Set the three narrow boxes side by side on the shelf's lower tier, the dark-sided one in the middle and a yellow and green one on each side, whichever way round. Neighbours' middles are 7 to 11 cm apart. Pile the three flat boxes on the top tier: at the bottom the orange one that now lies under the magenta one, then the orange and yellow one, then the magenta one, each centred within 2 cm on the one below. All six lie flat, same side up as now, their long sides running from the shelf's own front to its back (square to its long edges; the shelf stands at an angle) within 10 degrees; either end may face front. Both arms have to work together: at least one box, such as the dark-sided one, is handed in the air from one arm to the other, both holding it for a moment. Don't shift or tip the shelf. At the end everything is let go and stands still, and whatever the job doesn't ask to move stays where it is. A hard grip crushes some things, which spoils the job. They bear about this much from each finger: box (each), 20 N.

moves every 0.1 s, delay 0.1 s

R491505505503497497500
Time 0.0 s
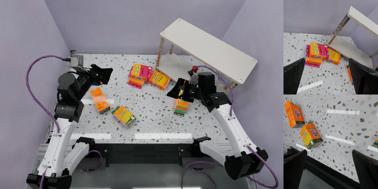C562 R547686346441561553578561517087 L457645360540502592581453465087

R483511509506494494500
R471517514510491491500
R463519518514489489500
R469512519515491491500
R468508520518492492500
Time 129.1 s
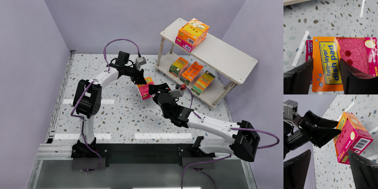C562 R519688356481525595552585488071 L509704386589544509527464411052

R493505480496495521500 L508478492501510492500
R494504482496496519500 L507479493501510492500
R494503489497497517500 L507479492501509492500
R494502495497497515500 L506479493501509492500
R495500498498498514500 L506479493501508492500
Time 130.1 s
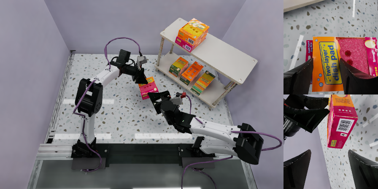C562 R517696348468530590535592482071 L511702385592539501517461409052

R498497503500500508500 L503481495502506494500
R499495503500501507500 L503482495502506494500
R500494503501501506500 L502483494501505495500
R500494503501501506500 L502483494501505495500
R501495503501502506500 L502484495501504495500
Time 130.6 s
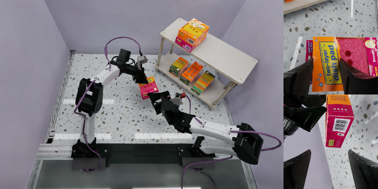C562 R516697348466530589532593481071 L512700384593537498514461409052

R501495503501501505500 L501487497501503496500
R500496502501501503500 L500491498501502498500
R500497501 L499493500
R500498500 L499495501
L499498501
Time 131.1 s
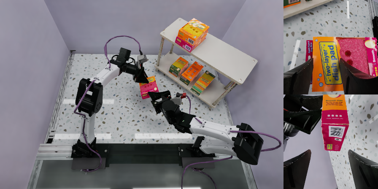C562 R516696349466528590528594481071 L512697384594534495509462408052

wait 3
R500505505
R500509511501501500500
R499511516
R498511517
R496505515
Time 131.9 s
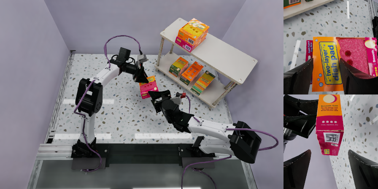C562 R517699353468528591527594480071 L512697384594534495509462408052

R495500512503498500500
R495499510503498500500
R495499510502498499500
R495500510
R495500511
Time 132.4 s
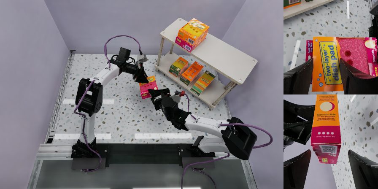C562 R517701357469528591526594480071 L512697384594534495509462408052

R495497509
R494494507503498500500
R494491505503498500500
R494491504503498500500
R494492503
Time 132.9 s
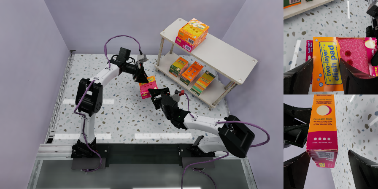C562 R517702358468528591527594480071 L512697384594534496510462408052

R495493503
R495493503
R496493503
R498496502
R499498501
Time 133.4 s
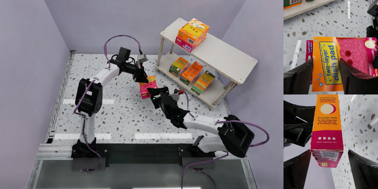C562 R515701359467526591528595483071 L512697384594534496510462408052

hold
hold
R500500500500500500494
R501500500500500500494
R501500500500500500488
R500500500500500500488
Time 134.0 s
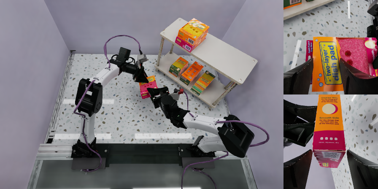C562 R515701359467526591528594483064 L512697384594534496510462408052

R500500500500500500488
R500500500500500500488
R500500500500500500488
R500500500500500500488
R500500500500500500488
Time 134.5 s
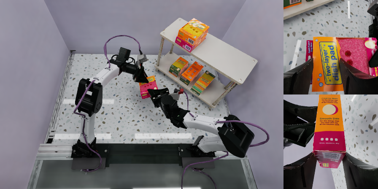C562 R515700359467526591527595483042 L512697384594534496510462408052

R500501500500501500491
R501501500499501500494
R501501500499501500495
R501501500500501500495
R501501500500501500495
R501501500500501500505
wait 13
L499497501500500500535
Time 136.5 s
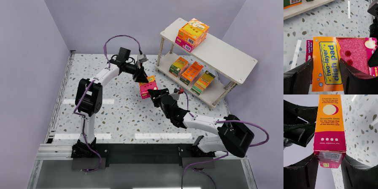C562 R515700359467526591527595483038 L512697384594534496510462408052

L498493501500500500535
L491481502500500500527
R498499498 L483468504
R497499497499497501500 L483466505
R496499497499497501500 L474466500
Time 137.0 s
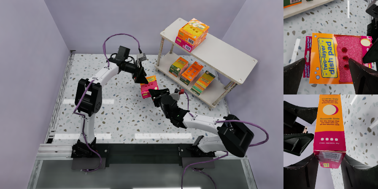C562 R516701360470526592528594482038 L509692386594535497512462408086

R496499497499497501500 L468471490
R496499497499497501500 L470474486499503498500
R504488503500499501500 L480476489501503497500
R513477509501502501500 L491481492502503497500
R521465513502504502500 L499487493502504497500
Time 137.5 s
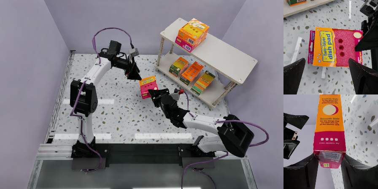C562 R517701360469527591528594481038 L500687384593536498514461409086

R524455515504505502500 L500489495501503497500
R523455513504505501500 L501489496501503497500
R523459510503504499500 L502489497502503497500
R523462508501504498500 L502490497502503497500
R523463507501504497500 L501493498
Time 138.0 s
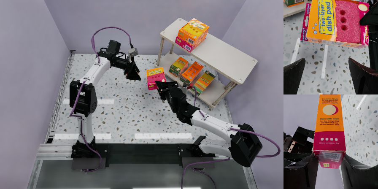C562 R526684366476521595521596484038 L500685384594535497511462408086

R520459505502505497500 L500497499
R518458504502505497500
R516459503502506497500
R515457503502507497500
R513456503502509496500
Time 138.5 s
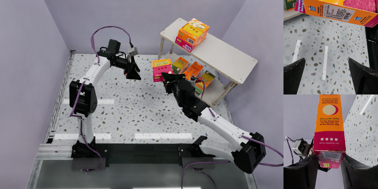C562 R531667368481517597518597486038 L500684383594533495509462408086

R511455503502509496500
R507454503502510497500
R502458502501510497500
R497463502500510496500
R494466502500511497500
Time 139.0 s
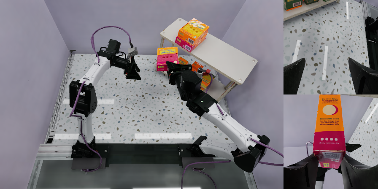C562 R532647369489512599516598490038 L500683383594533495509462408086

R494465502500512497500
R493464501500512498500
R491464501501513499500
R490464501501514499500
R490470501501514498500
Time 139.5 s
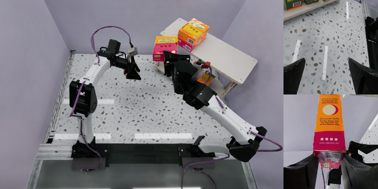C562 R526630370499508600513599492038 L500683383594533495509462408086

R488471503501516498500
R488472504502518498500
R492479504502516498500
R502486512503519499500
R514490520503523499500
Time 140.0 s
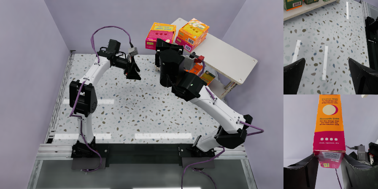C562 R519617372512504599510599495038 L500683383594533495509462408086

R527492527504523500500
R535497531504521501500
R543503531503518500500
R544504529503516500500
R540507527502512499500
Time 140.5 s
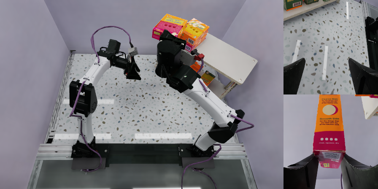C562 R530615384535499594505600499038 L500683383594533495509462408086

R538507525502510499500
R540506523502508499500
R539504521502506500500
R536503517502505500500
R526499510502502500500
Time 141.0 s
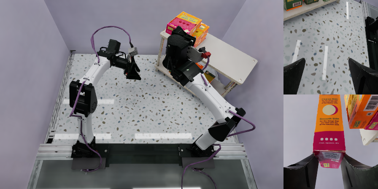C562 R546620395548498588505600500038 L500683383594533495509462408086

R519501508
R515503508501499499500
R514504509
R513505509
R510503506
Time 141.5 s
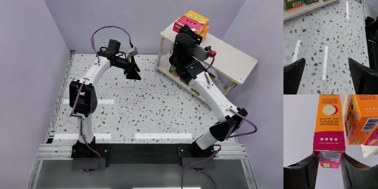C562 R553621400550497587503600501038 L500683383594533495509462408086

R507503505
R507502504500499498500
R507502503
R508502503
R507503503
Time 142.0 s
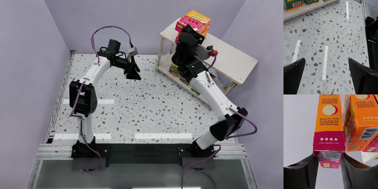C562 R555623402550497587503600502037 L500683383594533495509462408086

R505501501
R503499500
R501499498
R501498498
R502499498
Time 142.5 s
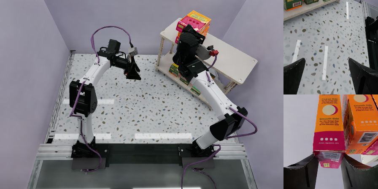C562 R556624403550497587503600502037 L500683383594533495509462408086

R502499498
R502498498
R502497498
R501497498
hold
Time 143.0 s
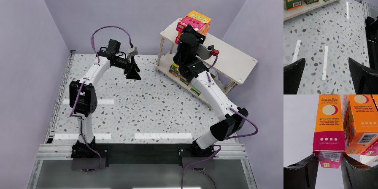C562 R557624403549497587505600501037 L500684383594533496509462408086

hold
hold
R500502501
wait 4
R499504501
R499507500
R499508500
R500508499
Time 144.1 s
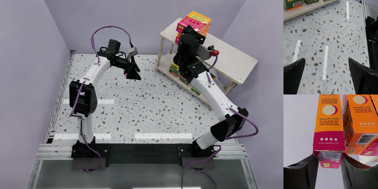C562 R556626403549497587506600500037 L500684383594533496509462408086

R501504498
R501503498
R501501498
hold
hold
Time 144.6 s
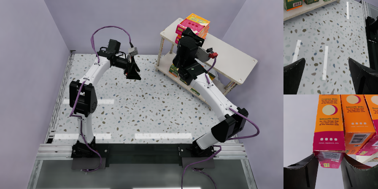C562 R556628403549496587505600501037 L500684383594533496509462408086

hold
R500500499500501500534
R500500499500501500534
R500500499500500500527
hold
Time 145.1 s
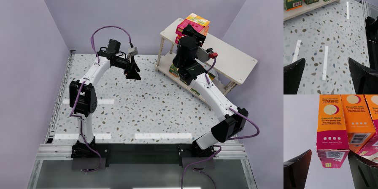C562 R556627403549496587505600501071 L500684383594533496509462408086

hold
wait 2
R497501500498502497500
R495500499497505494500
R492499497494508490500
R489498495491511487500
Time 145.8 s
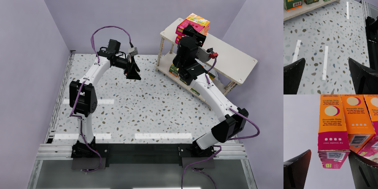C562 R557627402551496586508600500071 L500684383594533496509462408086

R485497494489512485500
R486502493486513482500
R488508491484515481500
R488509489483515480500
R492508492471512467500
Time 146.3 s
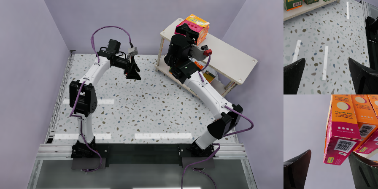C562 R552625398560495580523597489071 L500684383594533496509462408086

R496506495460509454500
R500505498449506444500
R501509498442504437500
R499513499438503433500
R497517499435501430500
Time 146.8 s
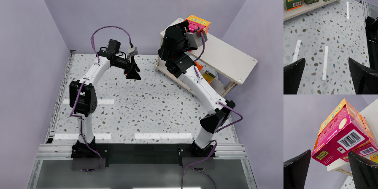C562 R553623396564497577564557449071 L500684383594533496509462408086

R500517504449501446500
R504513508465501464500
R509511512479501479500
R511509517487500488500
R513508522491500492500
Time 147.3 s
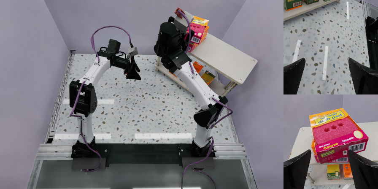C562 R555625397564500577577504436071 L500684383594533496509462408086

R512508526494499494500
R506510521494498495500
R500511516495498496500
R495509511496498497500
R494508509496498498500
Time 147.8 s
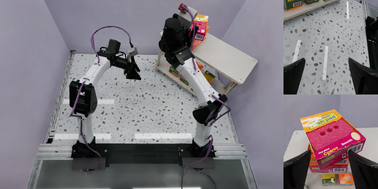C562 R560625401565500576576500435071 L500684383594533496509462408086

R490506502496498498500
R485506495497498498500
R482505489497499498500
R481502485
R483497482
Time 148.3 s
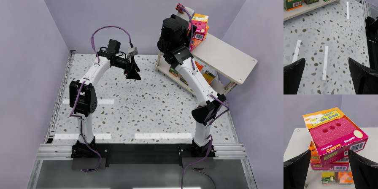C562 R556626401562501578578497438071 L500684383594533496509462408086

R489495482
R494494484
R497494484
R497492484
R497492485
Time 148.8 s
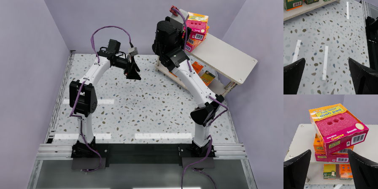C562 R552625398562501578578497438071 L500684383594533496509462408086

R497491484
R498491486
R500493488
R501494490
R502495491
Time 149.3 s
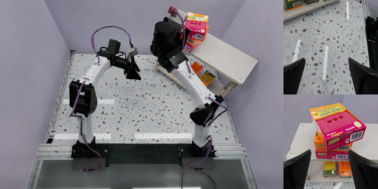C562 R550624396562501578578497438071 L500684383594533496509462408086

R502495491
R502495491
R502494492
R502494494
R503495496
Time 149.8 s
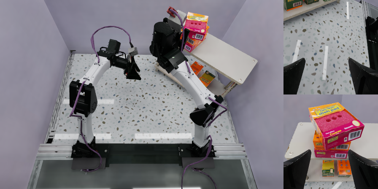C562 R550624394563501577577496437071 L500684383594533496509462408086

R502496497
R501498499
hold
hold
R499501501
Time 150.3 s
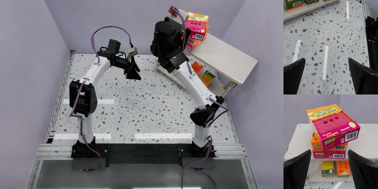C562 R551623393564501577577496436071 L500684383594533496509462408086

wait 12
R501501502502496502500
R502501502504492505500
R504502502507486509500
R506501501510483513500
R506503500511480516500
R504504501513480519500
R503506505513479520500
